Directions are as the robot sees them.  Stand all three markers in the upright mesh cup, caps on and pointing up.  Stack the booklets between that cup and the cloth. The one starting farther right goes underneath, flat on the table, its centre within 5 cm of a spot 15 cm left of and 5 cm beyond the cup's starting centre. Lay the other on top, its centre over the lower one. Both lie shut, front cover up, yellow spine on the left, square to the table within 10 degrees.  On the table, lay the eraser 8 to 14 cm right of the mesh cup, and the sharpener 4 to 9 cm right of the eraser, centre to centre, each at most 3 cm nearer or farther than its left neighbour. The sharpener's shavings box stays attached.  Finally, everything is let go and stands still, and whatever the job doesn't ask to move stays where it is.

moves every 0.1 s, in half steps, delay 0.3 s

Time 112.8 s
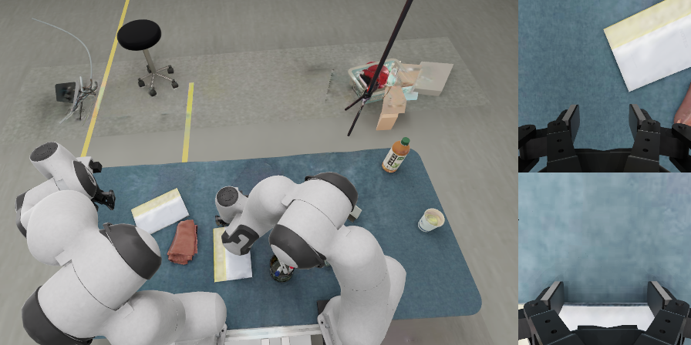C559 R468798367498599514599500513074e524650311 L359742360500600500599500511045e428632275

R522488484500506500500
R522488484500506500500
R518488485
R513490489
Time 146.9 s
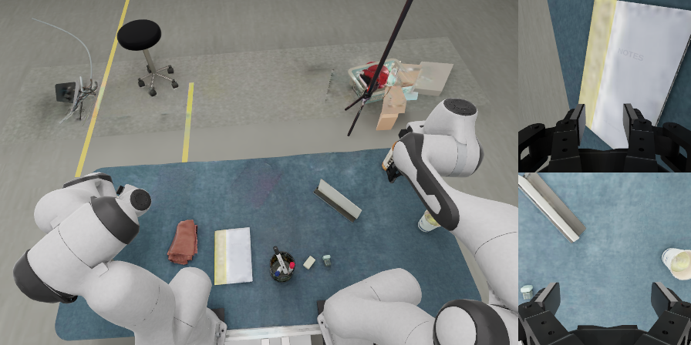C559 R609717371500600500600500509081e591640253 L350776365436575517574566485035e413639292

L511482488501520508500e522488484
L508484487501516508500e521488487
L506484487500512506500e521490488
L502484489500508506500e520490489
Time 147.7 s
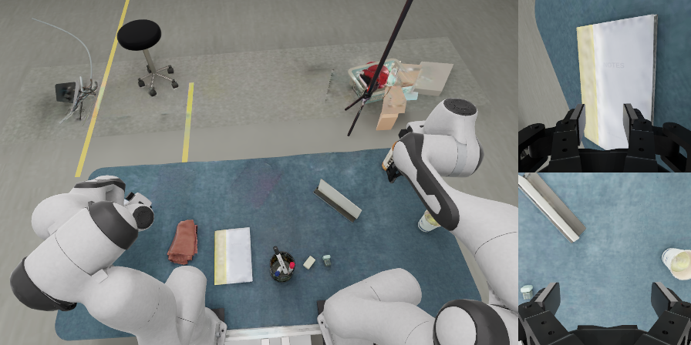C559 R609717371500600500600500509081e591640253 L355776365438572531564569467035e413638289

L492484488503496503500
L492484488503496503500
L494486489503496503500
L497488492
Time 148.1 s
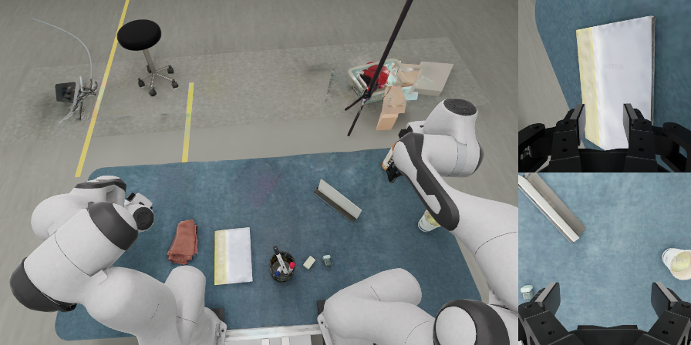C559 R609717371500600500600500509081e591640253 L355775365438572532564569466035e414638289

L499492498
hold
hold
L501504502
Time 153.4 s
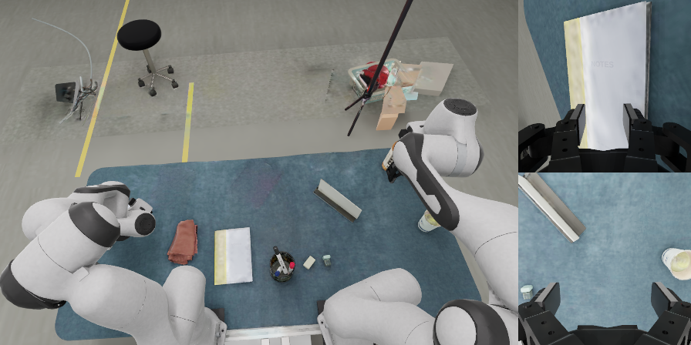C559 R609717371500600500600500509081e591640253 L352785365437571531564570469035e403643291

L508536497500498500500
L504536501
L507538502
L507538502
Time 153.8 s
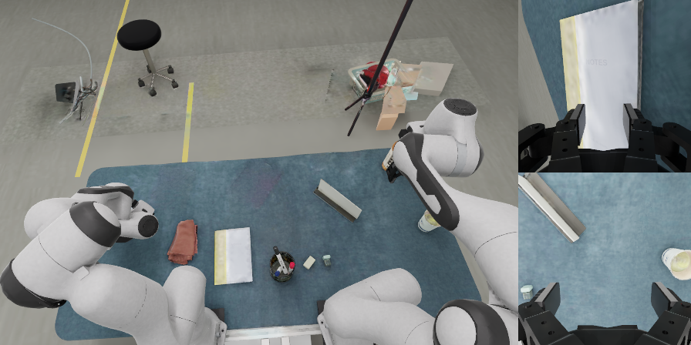C559 R609717371500600500600500509081e591640253 L353786364436570531563571469035e403643292

L509538501
L509536501
L507534502
L507532502
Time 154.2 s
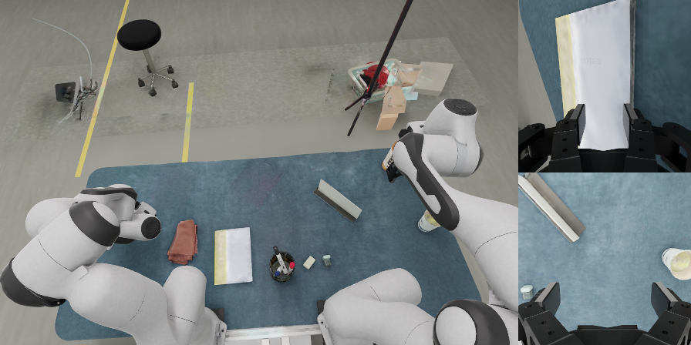C559 R609717371500600500600500509081e591640253 L354788363435570531563572470035e402644292

L507532502
L507532502
L506530504
L504528505
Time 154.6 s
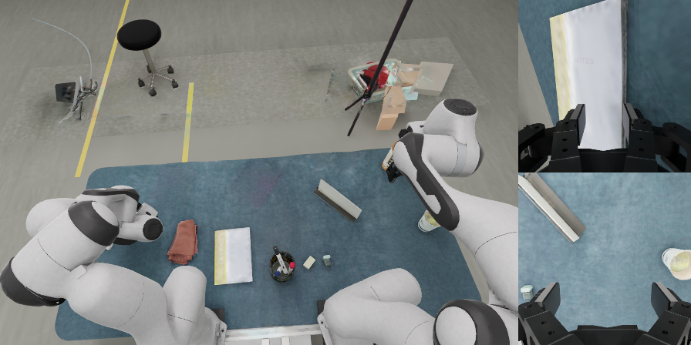C559 R609717371500600500600500509081e591640253 L355789362435570531563572470035e401645292

L502526506
L500524506
L500524506
L500522506
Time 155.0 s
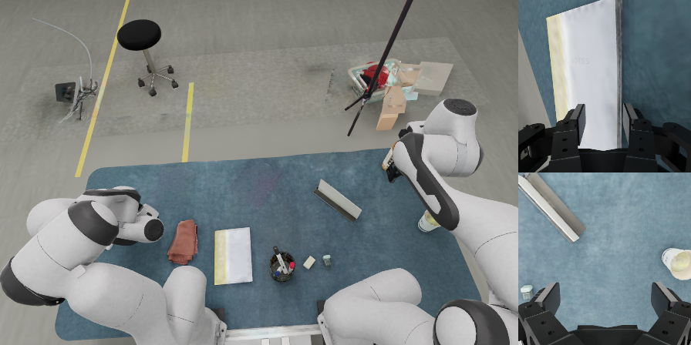C559 R609717371500600500600500509081e591640253 L356790362435570531563572470035e401645293

L500518506
L496510508
L496506508
L496502508
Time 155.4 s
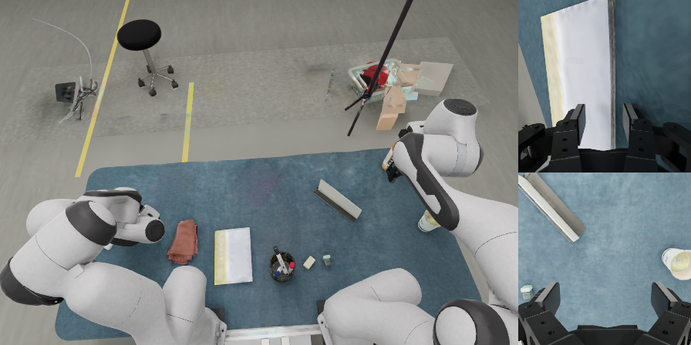C559 R609717371500600500600500509081e591640253 L356792362435570530563571470035e399646293

L498500505
hold
hold
hold
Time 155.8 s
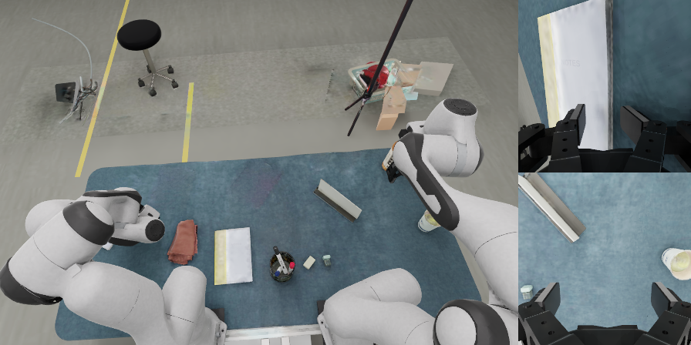C559 R609717371500600500600500509081e591640253 L356793363436570531564571470035e398647293

hold
L498494501
L494490502
L491490503
L487492505
L484492503
L484496503
L484498501
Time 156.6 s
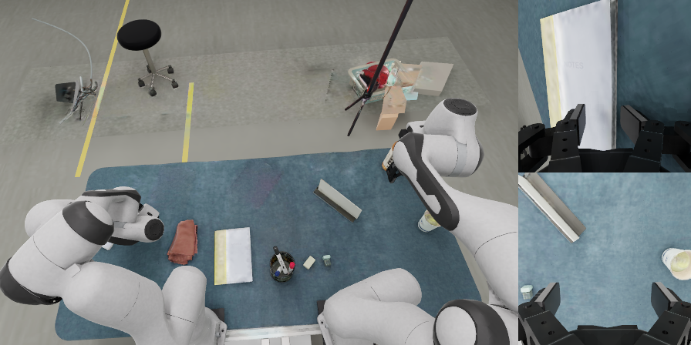C559 R609717371500600500600500509081e591640253 L355793364436570531564571471035e398647293

L481498500
L481498500
L481498500
L483496499
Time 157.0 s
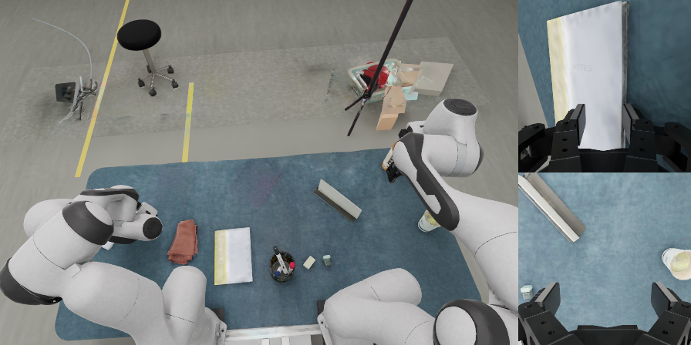C559 R609717371500600500600500509081e591640253 L353792365436570532563572471035e397647293

L483494499
L485492499
L484490497
L484488497
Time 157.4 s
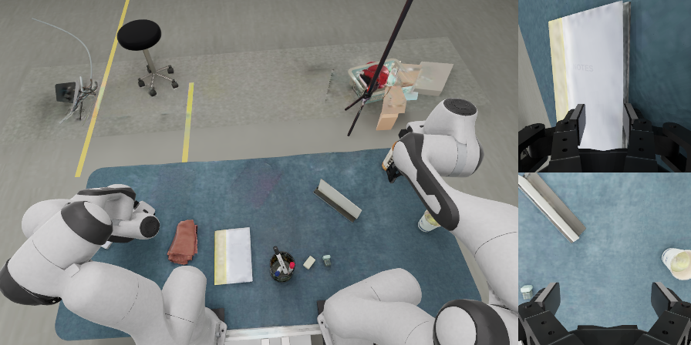C559 R609717371500600500600500509081e591640253 L351791366436570532563572471035e397648293

L484486497
L486484496
L486482496
L488480496
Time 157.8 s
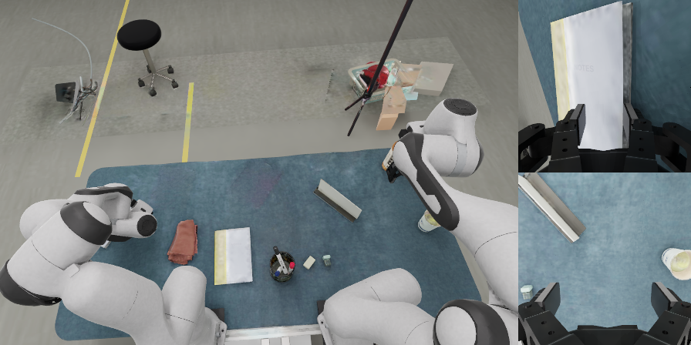C559 R609717371500600500600500509081e591640253 L349790367436570532563572471035e396648293

L488478496495498498500
L487476494495496498500
L487472494496496499500
L489470491
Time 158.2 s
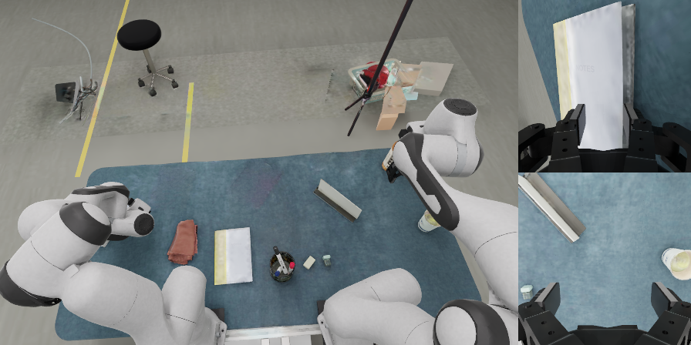C559 R609717371500600500600500509081e591640253 L347789368436570533563572470035e396648293

L490468491
L494470489
L495472487
L497474486
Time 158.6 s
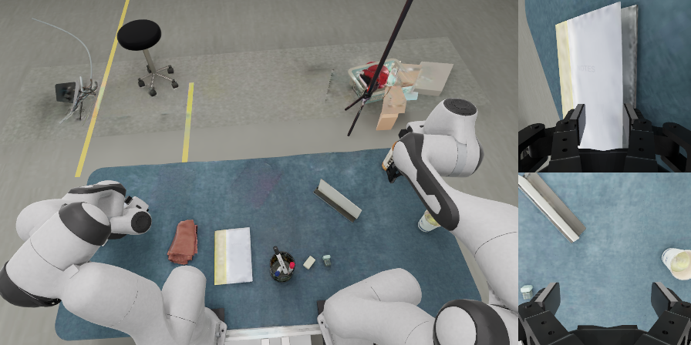C559 R609717371500600500600500509081e591640253 L346788369436570532564571470035e396648293

L499474485
L499474484
L499474484
L499476485
L502480487
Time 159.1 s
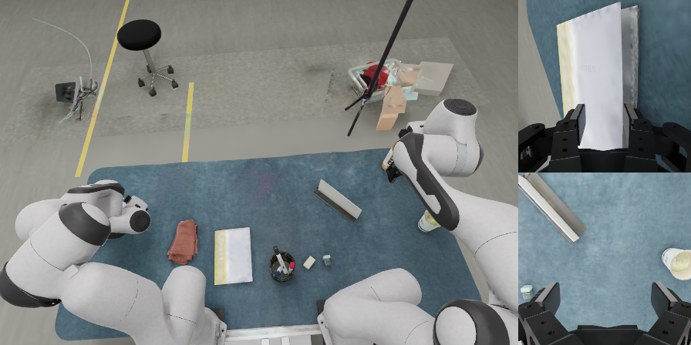C559 R609717371500600500600500509081e591640253 L345788370437570532564571470035e397647292

L504488488
L507498489
L508504493
L506506498
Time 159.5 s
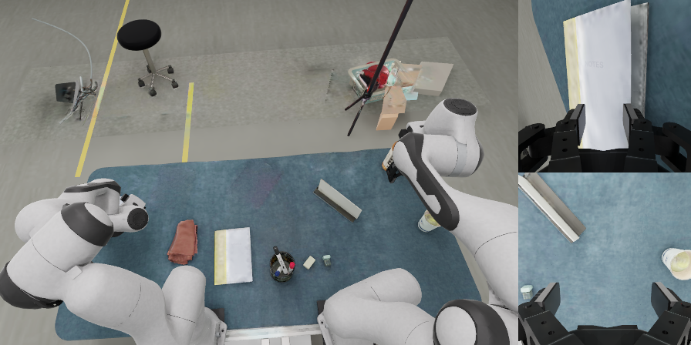C559 R609717371500600500600500509081e591640253 L344784369436570531564571470035e399646292

L503506501
L499504504
L498502505
L498502505
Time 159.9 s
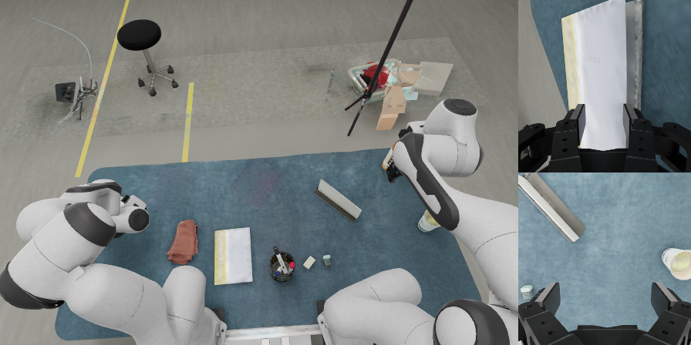C559 R609717371500600500600500509081e591640253 L345784367436571530564571470035e400645291

L498502505
L498502505
L498502505
L498502505
L498502505
L498502505
L499504504
L499504504
L499504504
L504506505499498498500
L510506503499494498500
L511516502
L511526502
L507536502
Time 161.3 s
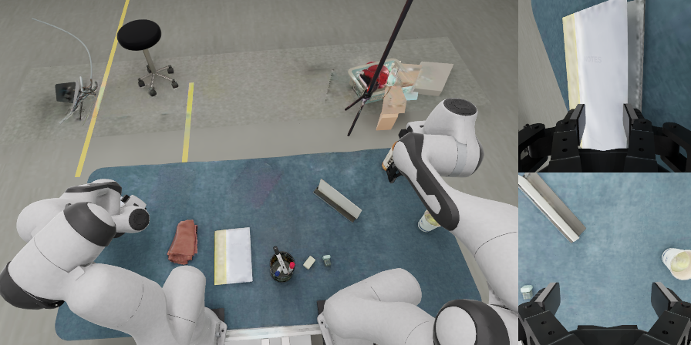C559 R609717371500600500600500509081e591640253 L345784367436571529565571471035e400645292

L503542501
L497534503
L490522508
L485512512
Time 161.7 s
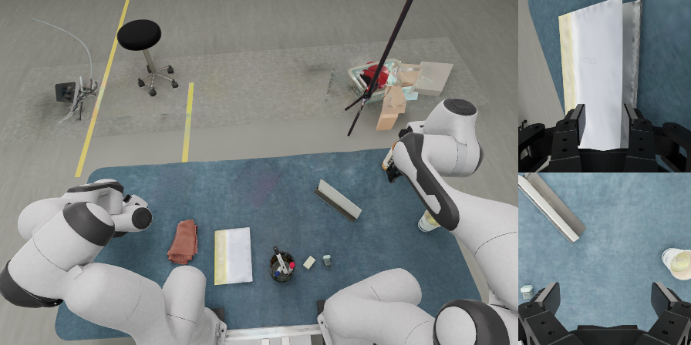C559 R609717371500600500600500509081e591640253 L346787367435571528565571472035e398647292

L480506511
L480504509
L479504507
L480502505498506501500
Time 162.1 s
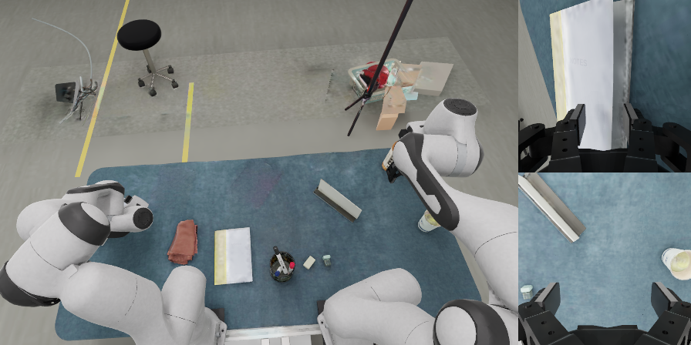C559 R609717371500600500600500509081e591640253 L345789369435571527566570473035e395649293

L482498504498506501500
L486492503498506501500
L486488503497506499500
L488482502497506499500
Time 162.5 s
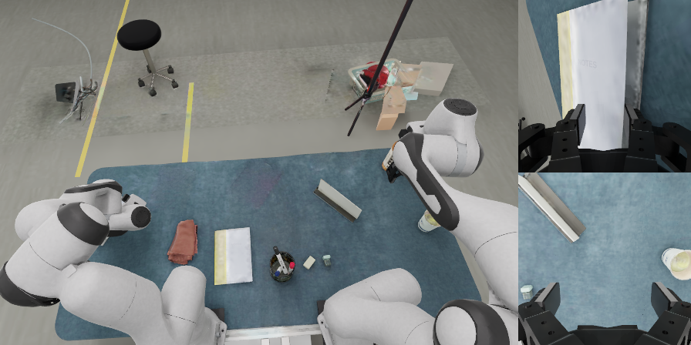C559 R609717371500600500600500509081e591640253 L343788370434570527565571474035e395649293

L487476500497506499500
L489470498496506499500
L488466496496504499500
L489460491
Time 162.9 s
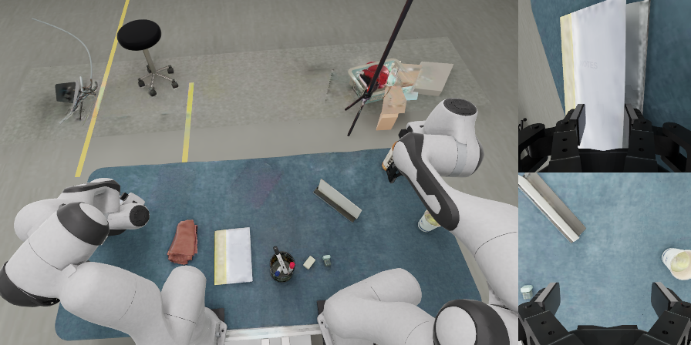C559 R609717371500600500600500509081e591640253 L341787371435570528565571474035e395649293

L489456491
L492460488
L494468487
L495476487
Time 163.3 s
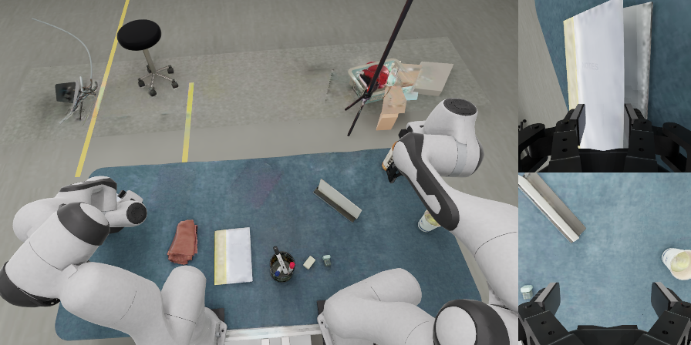C559 R609717371500600500600500509081e591640253 L340785372435571528565571474035e396648293

L497482486
L499484485
L499486485
L499486485
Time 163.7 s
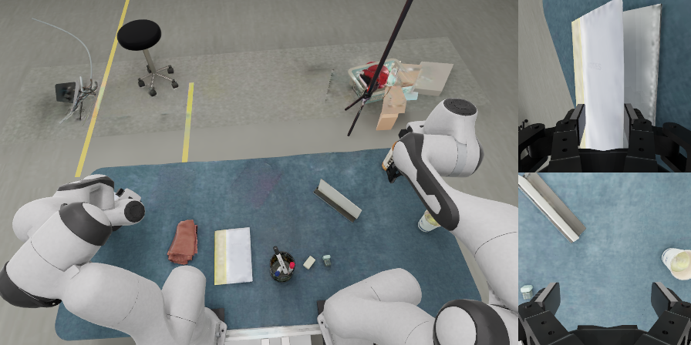C559 R609717371500600500600500509081e591640253 L340783373435570528565571474035e397647292

L501488489
L503492490
L506498494
L507502496
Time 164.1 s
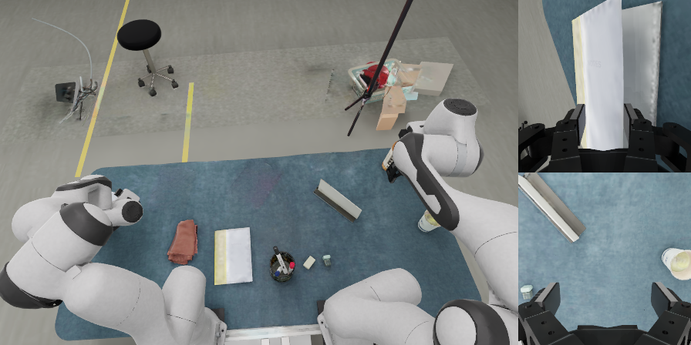C559 R609717371500600500600500509081e591640253 L339781372435571529565571472035e398646292

L504504499
L503504501
hold
hold
